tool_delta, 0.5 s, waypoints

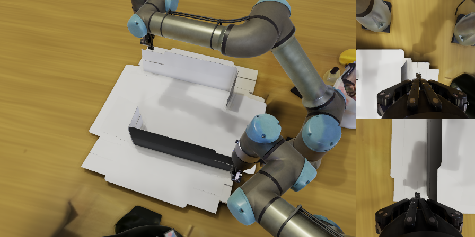R -124 943 980, 8 100 -2, -30 0 -95, 0. L 189 913 362, -8 100 3, -30 0 -95, 0. Camera 1070, 0 85 53, 100 0 0

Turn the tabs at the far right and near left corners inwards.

R500500500500500500499 L503497527500499500500
